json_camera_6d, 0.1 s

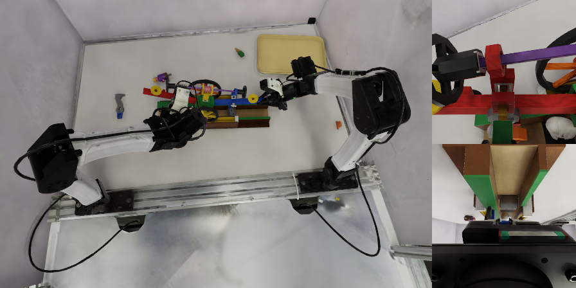R 168 -161 910, -84 21 50, 2 93 -36, 14. L -137 -134 826, -15 -65 74, 94 14 31, 13. Camera 885, -2 -36 -93
{"right": {"position": [0.168, -0.161, 0.910], "rotation": [0.539, 0.291, 0.791, 0.022, 0.933, -0.358], "gripper": 0.014}, "left": {"position": [-0.137, -0.134, 0.826], "rotation": [0.305, -0.744, -0.595, 0.941, 0.138, 0.309], "gripper": 0.013}}

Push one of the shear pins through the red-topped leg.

{"right": {"position": [0.168, -0.161, 0.910], "rotation": [0.539, 0.290, 0.791, 0.023, 0.933, -0.358], "gripper": 0.000}, "left": {"position": [-0.136, -0.139, 0.829], "rotation": [0.306, -0.743, -0.595, 0.941, 0.139, 0.310], "gripper": 0.000}}
